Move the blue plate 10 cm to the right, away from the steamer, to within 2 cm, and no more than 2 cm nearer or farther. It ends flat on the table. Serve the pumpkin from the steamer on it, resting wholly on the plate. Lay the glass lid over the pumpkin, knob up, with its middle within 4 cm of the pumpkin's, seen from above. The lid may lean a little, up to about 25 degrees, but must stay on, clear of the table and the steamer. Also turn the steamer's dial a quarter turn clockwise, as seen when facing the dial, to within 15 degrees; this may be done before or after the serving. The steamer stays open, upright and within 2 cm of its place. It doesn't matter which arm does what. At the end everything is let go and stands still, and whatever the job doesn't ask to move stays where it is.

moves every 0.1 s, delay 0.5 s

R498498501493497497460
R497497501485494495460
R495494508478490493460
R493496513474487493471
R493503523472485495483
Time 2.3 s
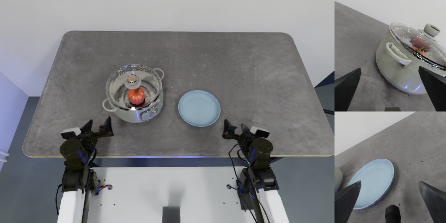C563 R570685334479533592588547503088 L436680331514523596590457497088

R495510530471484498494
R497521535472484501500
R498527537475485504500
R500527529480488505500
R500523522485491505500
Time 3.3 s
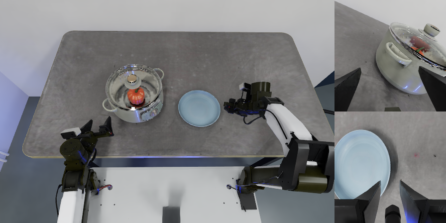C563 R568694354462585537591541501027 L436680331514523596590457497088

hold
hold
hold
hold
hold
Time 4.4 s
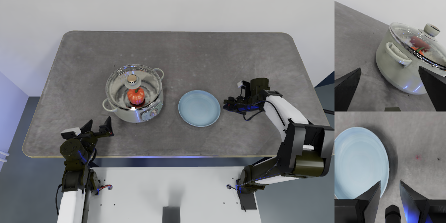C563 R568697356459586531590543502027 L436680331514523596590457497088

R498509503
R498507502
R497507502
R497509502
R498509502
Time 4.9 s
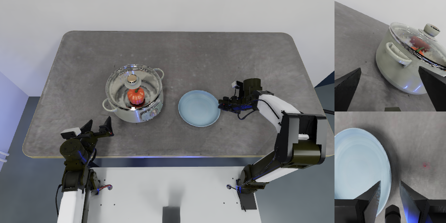C563 R564702360458585531590543504027 L436680331514523596590457497088

R498509502
R499507501
R500504500
R500503499
R500503499499501499473
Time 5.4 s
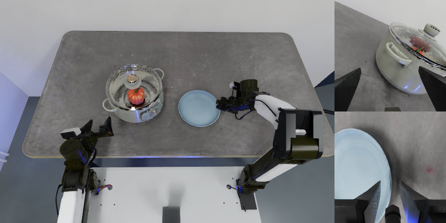C563 R562706361457585531590544504027 L436680331514523596590457497088

R501503499499501499473
R501502499499501499487
R501502499
R501502499
R501502499
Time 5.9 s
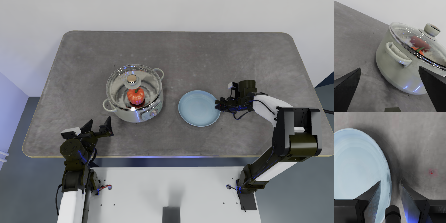C563 R562707362457585531590544504014 L436680331514523596590457497088

hold
R501501499
hold
hold
hold
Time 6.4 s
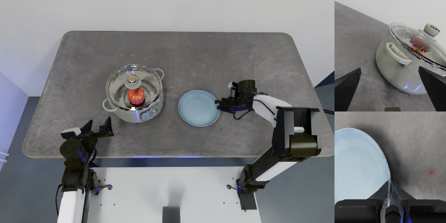C563 R562707362458585531590544503003 L436680331514523596590457497088

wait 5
R507495499
R513489500
R523490501
R527493504502498501498
R529494504503497502498
R527494504503497503498
R515494504504497503498
R511493505504497503498
R511493506504497503498
R513493506504498503498
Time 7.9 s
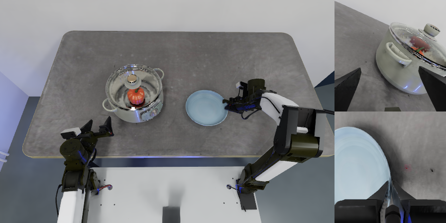C563 R572706361461587529591541499003 L436680331514523596590457497088

R508493505504497503498
R505495506504497502498
R503496506504497503498
R504497506504498502498
R503497505504499502498
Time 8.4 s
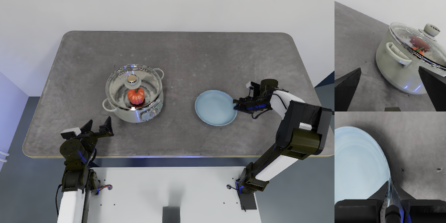C563 R582706361460587529591542499003 L436680331514523596590457497088

R502499505503499501498
R503501505503499501498
R503502505503499501498
R503501505503499500498
R503501505
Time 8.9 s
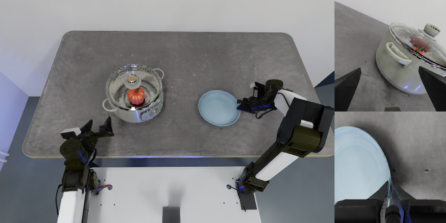C563 R585707361459586529590543500003 L436680331514523596590457497088

R503500504
R503500504
R503500504
R503500503
R503500503
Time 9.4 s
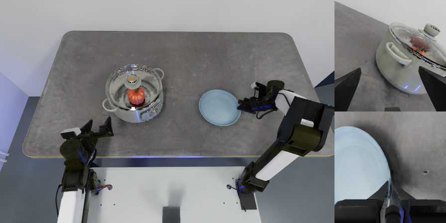C563 R586707362457585530589545501003 L436680331514523596590457497088

R502501502
R502500502
R502500503501500499524
R502501502501500499524
R500499502501499500516
R497496502
R497497502
R498497502
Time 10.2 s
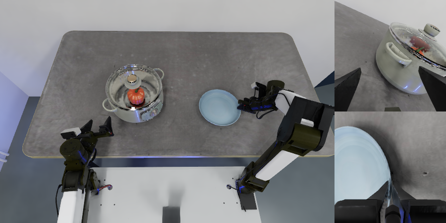C563 R586708362458585530590544501010 L436680331514523596590457497088

R498497501
R497497501
R498498501
R503485497
R508473493
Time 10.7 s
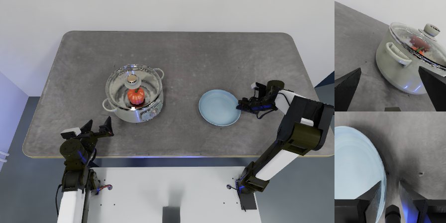C563 R587708362459586530591542502025 L436680331514523596590457497088

R496469488506498500509
R480473484510496500509
R459477483515494501505
R448480485520492501500
R443480486522492501500
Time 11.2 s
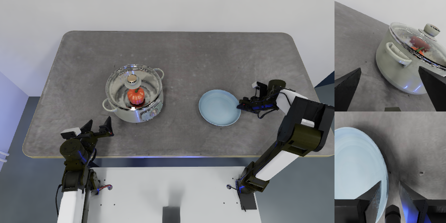C563 R588705362458585531590543502025 L436680331514523596590457497088

R444478489523493500500
R444480489523494500500
R445482489523496500500
R445485490523496501500 L505486504499503504500
R445486492523497501500 L510472507499506508500
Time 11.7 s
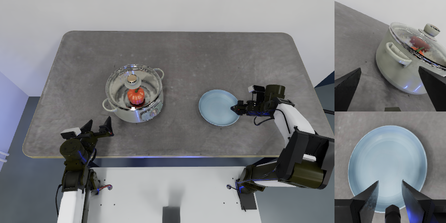C563 R573692353454577544589541521033 L436680331514523596590457497088

R444490494522498501500 L519458519501510514500
R444493494522498502500 L525457527501512518500
R444496495522498502500 L529460534502512519500
R443495495522498503500 L529463537503511518500
R443494495522498504500 L534476539502511517500
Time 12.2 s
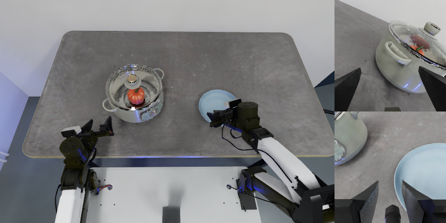C563 R544686344445557560583530548033 L437678332516527595591459496088

R443494494522497504500 L538485540502511517500
R452491496520498504500 L534492533502509514500
R461489496517499504500 L528493527503507511500
R481491499510501503500 L515494515503503506500
R495493501505501502500 L505495506502501502500
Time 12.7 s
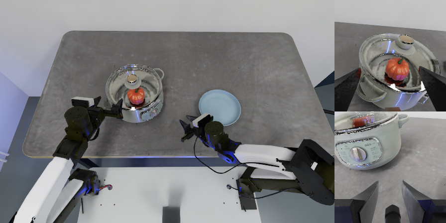C563 R515688338437538568576513563033 L450661346527534590596483478088

R502496502 L500496502
R502498502 L500497502
R503498502 L500498501
R503498501 L501497501
R502499501 L501498501
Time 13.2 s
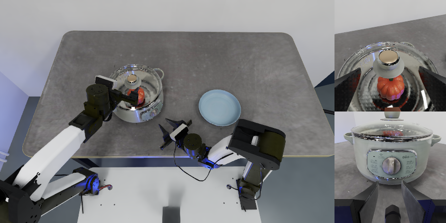C563 R496688334432520571572500569033 L462659359531540586594500466088

hold
hold
hold
hold
hold
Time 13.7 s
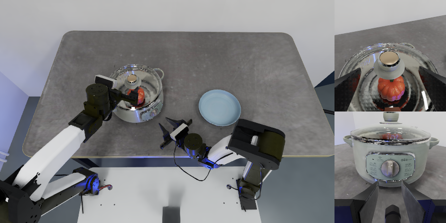C563 R497687335433519572573500568033 L462658359531539587594500467088

hold
R492501508499501500500 L503506510501500500484
R485501517499502500500 L507511520501500501484
R483502519 L509513523501500500483
R487503515499501500500 L508509522501500500491
R488504512 L507506520501500499495
R488504511 L507506518
R492502506 L504504511
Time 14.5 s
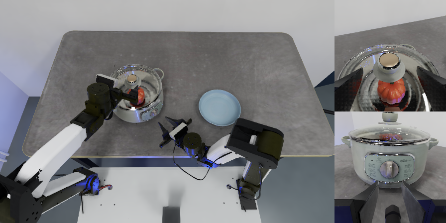C563 R494687338434519573574500567033 L463661362531539587594500466074

R496501501 L501501504
R497500499500499500476 L500499501501500500460
R497500499500499500476 L500499501500500500460
R497500500500499500487 L500500500500500500460
L500501500500500500460
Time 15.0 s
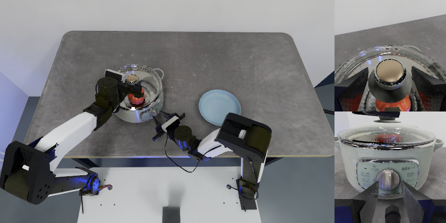C563 R489688344436519574575500566033 L466666371531539587594501467065

R500500501500501500495 L500500500500500500460
R500500501500501500495 L500500500500500500460
R500500501494502507505
R500500501487504515500
R500500501476507529500
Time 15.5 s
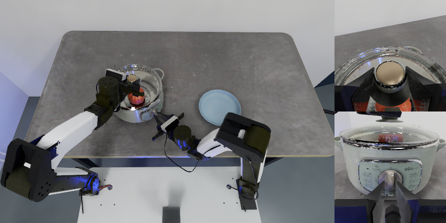C563 R489688343434519573574500567015 L466665371531538587594501467045

R500500501467510540500
R500500501461511547500
R500500501459512550500
R500501501459512550500
R500501501460511549500
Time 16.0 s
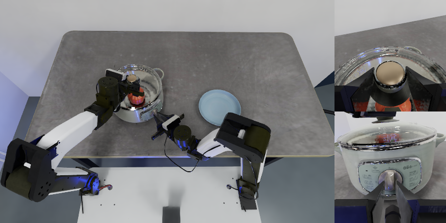C563 R489688343435519573575522562015 L466665371531538587594501467045

R501501501467509540500
R501501501473507532500
R501501501484504518500
R501501501493502508500
hold
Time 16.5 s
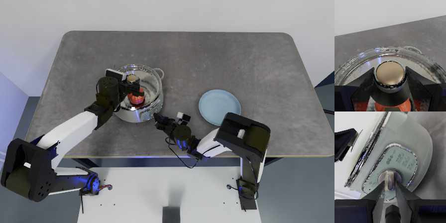C563 R488689343434518573538592511015 L466665371531538587594501467045

hold
hold
R501501501500500499518 L501490501
R501501501500500499518 L501480503
R501501500500500499512 L500466502
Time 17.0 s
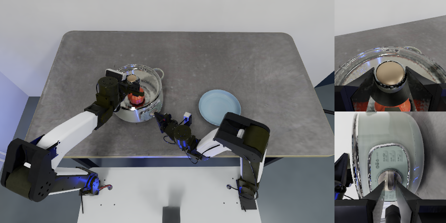C563 R488689343434518573512598486015 L466665371531538587594501467045

L500454501503500498490
R506497490 L491453489506497497490
R513494482500498498500 L483457478507495497490
R513481483503492489540 L472471465506492497490
R510472489505485481540 L466482457505490497490
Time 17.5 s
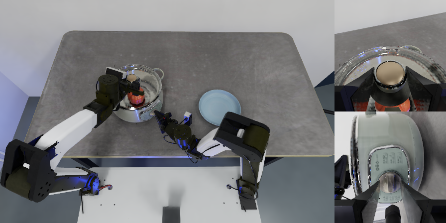C563 R489689344435518573512598486031 L466664371529544585594501467045

R510474496506479473540 L463486454505489498490
R511484499506476467524 L462485454506489497490
R511488501506475465511 L462484455506489497490
R512490500506474466500 L463485454505489497490
R509491502507474467500 L463486454505489498490
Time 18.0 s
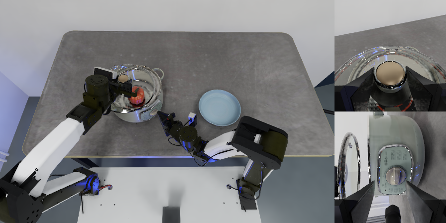C563 R494680339431521569521597492065 L457654356524543587596502473045

R505491504507474467500 L463488453505489498490
R495494509507474467500 L468489461505490498490
R488498513507474467500 L474489467504492498490
R476505519507474468500 L487485483506497498490
R467509523507474468500 L499483495507501498490
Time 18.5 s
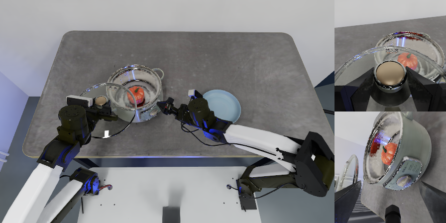C563 R499669343427549548563576518087 L441653332510542590599502488045

R462510525507475469500 L505482502508503498490
R463509525507476469500 L503482503508502499490
R472508521506479473500 L501481503508500499490
R480509515505483476500 L501481503508500499490
R492506506502490486500 L500484502507500499490
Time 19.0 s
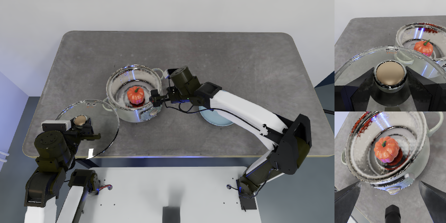C563 R491667351442575531577539550087 L430654318498544590600502501045

R501506499500496493500 L499489502505499499490
R501501497 L500495501
L501498500
hold
hold
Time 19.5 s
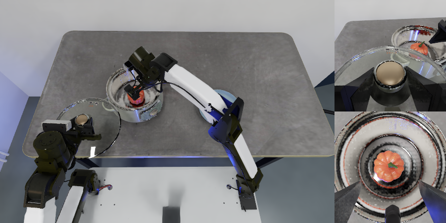C563 R474670363466590526565503576087 L431652318501541591600501498045

hold
R492512504
R487524508
R489522507
R491520506
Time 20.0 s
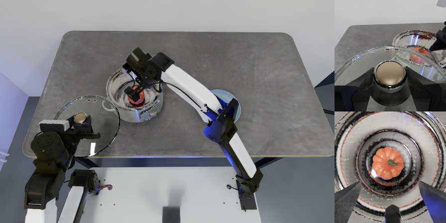C563 R474671362469592525563500578087 L431650319501538593600501499045

R491517506500499500500
R492514505
R494513504
R494511505
R494512505
R496508503
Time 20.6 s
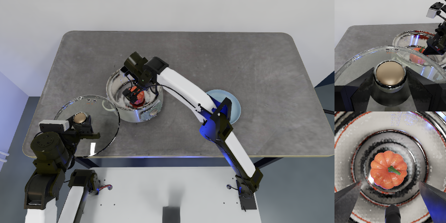C563 R470680365469592525563500578087 L431650319501538593600501499045

R497507502
R497507502
R496509502
R497511501
R497510502
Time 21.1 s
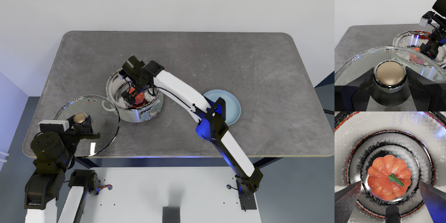C563 R468685367469592525563500578087 L431650319501538593600501499045

R497508502
R498505501
R498502501
R498501500500500501460
R499501500500500501460
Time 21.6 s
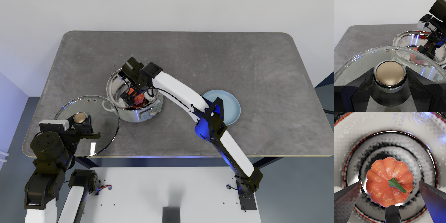C563 R466688367469592525563500578087 L431650319501538593600501499045

R499501500499500500460
R499501499499500500460
R500502498499500500460
R500501499499500500460
hold
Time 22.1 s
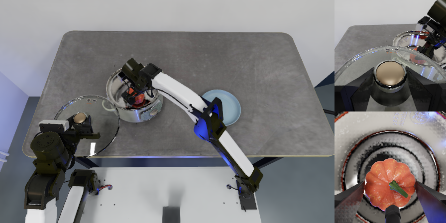C563 R466689368469592525563500578075 L431650319501538593600501499045

hold
hold
hold
R504485498502500502490
R508469496503500503490
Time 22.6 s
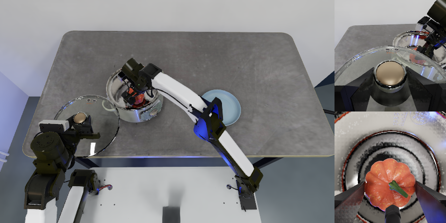C563 R466689368469592525563500578074 L431650319501538593600501499045

R511448495505500505490
R513438495506500506490
R529447494504504504490
R542459495502507502490
R555477500500512500490
R561492502498514498490
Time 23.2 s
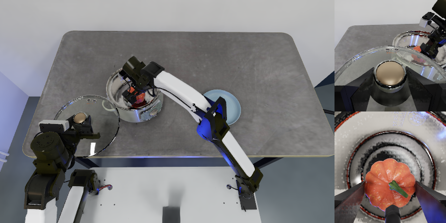C563 R468682366467591526563500578074 L431650319501538593600501499045

R563500503497515497490
R563501502497516497490
R562504501499515498490
R562507500499514498490
R560513499500512499490
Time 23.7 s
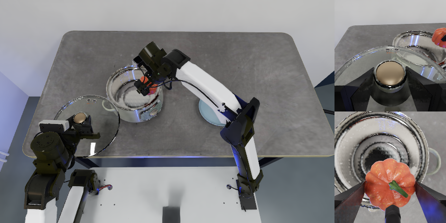C563 R488663364467589531570501571073 L431650319501538593600501499045

R559517498501511500490
R556519497502510500490
R555520497503509501490
R554521497503508501490
R555521497503508501490
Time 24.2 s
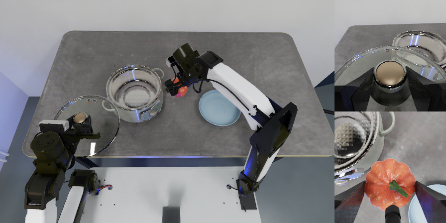C563 R519668364479592532585501553073 L431650319501538593600501499045

R554521497503508500490
R554521496503508500490
R550519497503507500490
R544517498503506500490
R528516500503503501490
